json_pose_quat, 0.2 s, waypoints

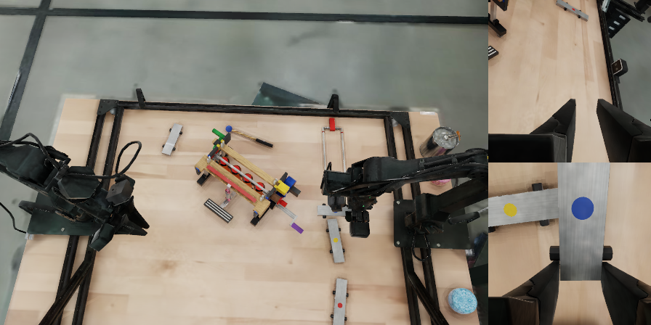R 20 -273 75, -1 -5 -100, 100 -2 -1, 28. L -94 244 245, -32 -75 -58, -89 3 46, 15. Camera -305 29 1070, 42 0 -91, 3 -100 2
{"right": {"position": [0.020, -0.273, 0.075], "rotation": [0.012, 0.714, 0.700, -0.023], "gripper": 0.028}, "left": {"position": [-0.094, 0.244, 0.245], "rotation": [0.441, 0.685, -0.564, 0.130], "gripper": 0.015}}

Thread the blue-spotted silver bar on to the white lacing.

{"right": {"position": [0.065, -0.290, 0.054], "rotation": [0.011, 0.711, 0.703, -0.005], "gripper": 0.000}, "left": {"position": [-0.093, 0.243, 0.243], "rotation": [0.436, 0.687, -0.567, 0.128], "gripper": 0.014}}
